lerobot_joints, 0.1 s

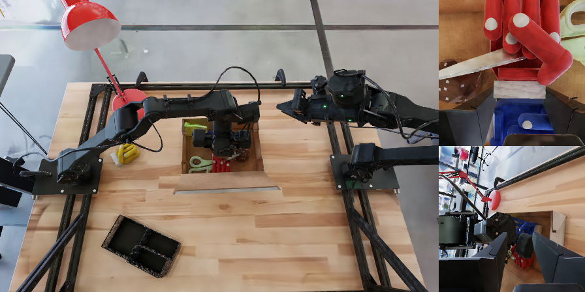R joints -22 48 42 -26 4 69, 124 -188 232, 38 75 -54, 13 -63 -77, 29. L joints 13 145 130 -77 10 106, 82 -16 37, -17 0 -99, 5 100 -1, 48. Camera -253 8 834, 40 -2 -92, -2 -100 1
{"right_j1.pos": -22.3, "right_j2.pos": 48.2, "right_j3.pos": 42.2, "right_j4.pos": -26.3, "right_j5.pos": 4.3, "right_j6.pos": 68.7, "right_grip.pos": 36, "left_j1.pos": 13.0, "left_j2.pos": 145.1, "left_j3.pos": 130.1, "left_j4.pos": -77.1, "left_j5.pos": 9.6, "left_j6.pos": 106.1, "left_grip.pos": 60}

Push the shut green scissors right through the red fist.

{"right_j1.pos": -22.3, "right_j2.pos": 48.2, "right_j3.pos": 42.2, "right_j4.pos": -26.3, "right_j5.pos": 4.3, "right_j6.pos": 68.7, "right_grip.pos": 36, "left_j1.pos": 12.4, "left_j2.pos": 146.0, "left_j3.pos": 130.1, "left_j4.pos": -76.6, "left_j5.pos": 8.8, "left_j6.pos": 106.9, "left_grip.pos": 7}
